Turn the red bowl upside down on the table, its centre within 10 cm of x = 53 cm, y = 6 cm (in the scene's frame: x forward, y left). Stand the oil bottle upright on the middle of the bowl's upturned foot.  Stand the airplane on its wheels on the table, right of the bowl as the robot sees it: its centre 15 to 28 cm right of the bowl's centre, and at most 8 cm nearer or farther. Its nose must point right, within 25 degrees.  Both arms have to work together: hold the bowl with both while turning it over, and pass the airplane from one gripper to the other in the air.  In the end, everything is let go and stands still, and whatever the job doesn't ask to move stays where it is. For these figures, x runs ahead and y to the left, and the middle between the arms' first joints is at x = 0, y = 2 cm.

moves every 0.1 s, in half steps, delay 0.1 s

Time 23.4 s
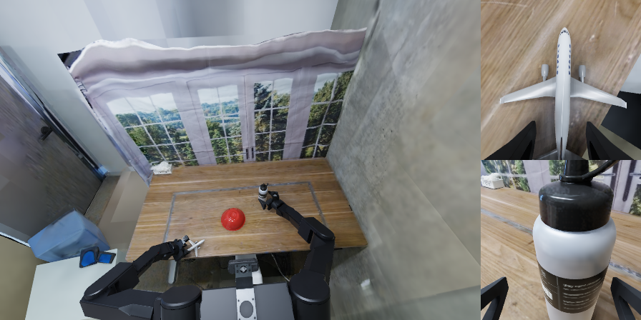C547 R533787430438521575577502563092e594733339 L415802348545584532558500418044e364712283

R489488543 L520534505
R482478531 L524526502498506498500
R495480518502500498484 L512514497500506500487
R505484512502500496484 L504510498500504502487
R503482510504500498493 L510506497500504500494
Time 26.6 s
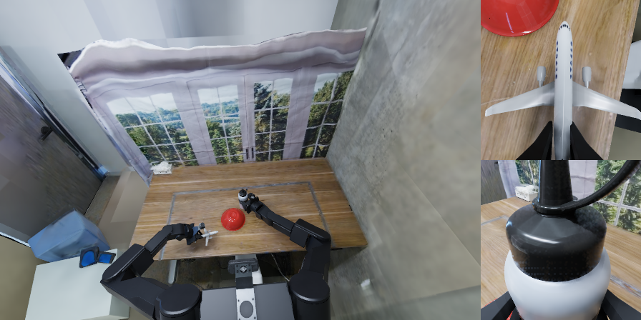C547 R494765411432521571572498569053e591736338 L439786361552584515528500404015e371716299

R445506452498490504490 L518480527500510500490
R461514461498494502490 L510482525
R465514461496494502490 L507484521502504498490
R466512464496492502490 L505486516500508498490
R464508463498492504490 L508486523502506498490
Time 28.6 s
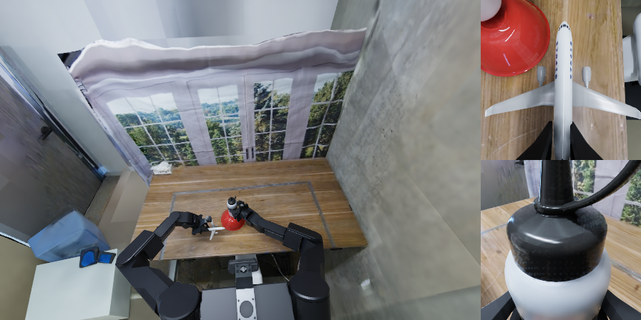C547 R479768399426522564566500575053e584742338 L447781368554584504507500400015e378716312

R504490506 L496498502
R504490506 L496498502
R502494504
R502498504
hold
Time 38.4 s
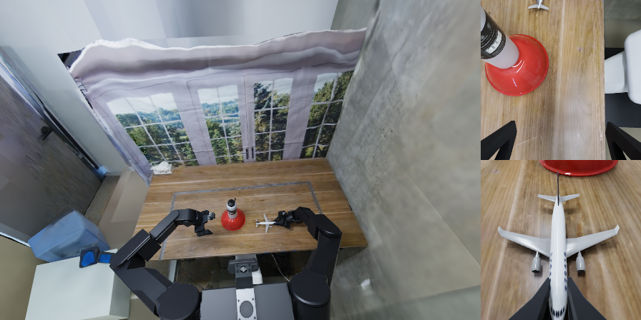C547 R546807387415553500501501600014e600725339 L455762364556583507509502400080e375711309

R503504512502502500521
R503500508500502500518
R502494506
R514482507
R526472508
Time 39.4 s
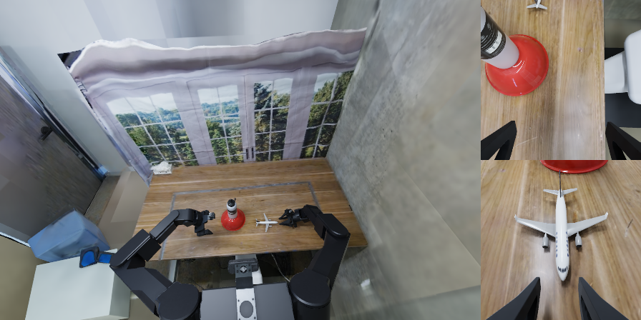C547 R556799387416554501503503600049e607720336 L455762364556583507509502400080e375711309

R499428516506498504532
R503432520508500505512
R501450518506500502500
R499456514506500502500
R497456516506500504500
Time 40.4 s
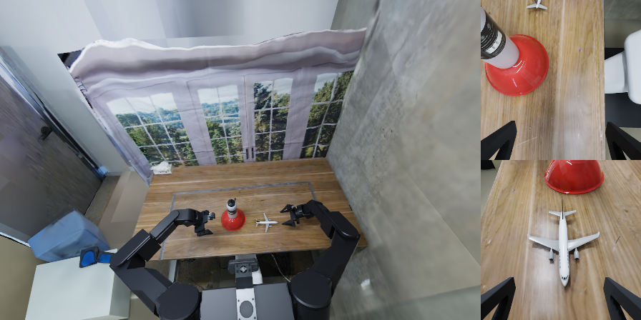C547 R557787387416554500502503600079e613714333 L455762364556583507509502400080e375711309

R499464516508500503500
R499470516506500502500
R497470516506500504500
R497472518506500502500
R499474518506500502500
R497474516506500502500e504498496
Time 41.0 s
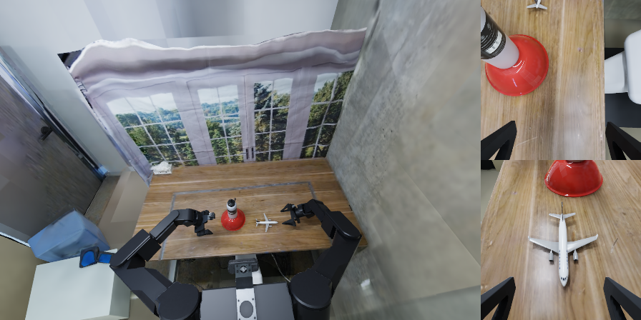C547 R557785387416554500502502600079e614713332 L455762364556583507509502400080e375711309

R497482512e504500496
R500496502
R500504494
R502504496
hold
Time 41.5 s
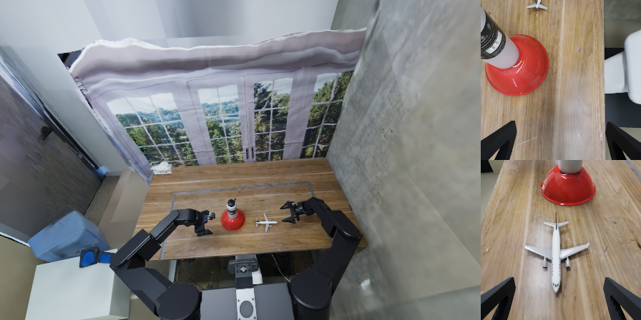C547 R557782389415553502502500600079e614712332 L455762364556583507509502400080e375711309

hold
hold
hold
hold
hold
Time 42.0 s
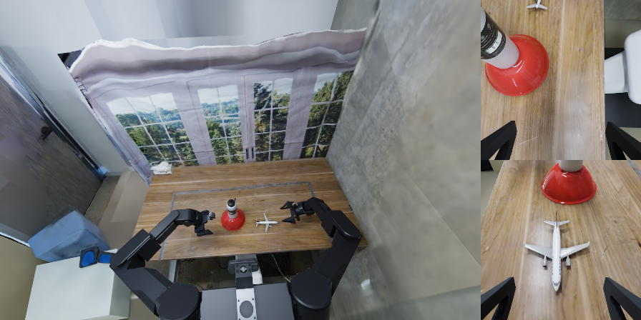C547 R557782389415553502502500600079e614712332 L455762364556583507509502400080e375711309

hold
hold
hold
hold
hold
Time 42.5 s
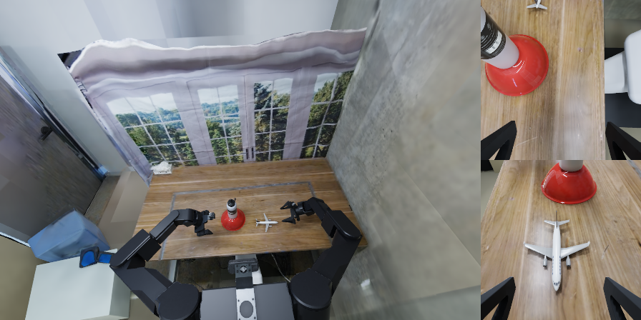C547 R557782389415553502502500600079e614712332 L455762364556583507509502400080e375711309

hold
hold
hold
hold
hold
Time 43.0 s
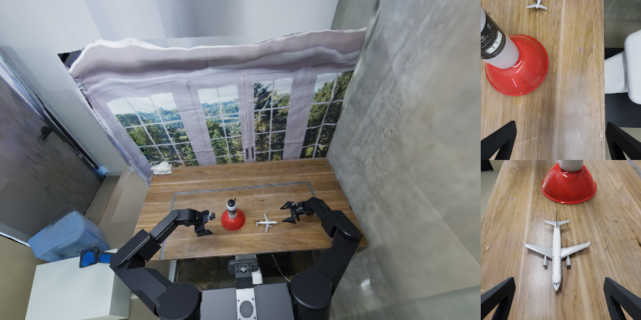C547 R557782389415553502502500600079e614712332 L455762364556583507509502400080e375711309

done
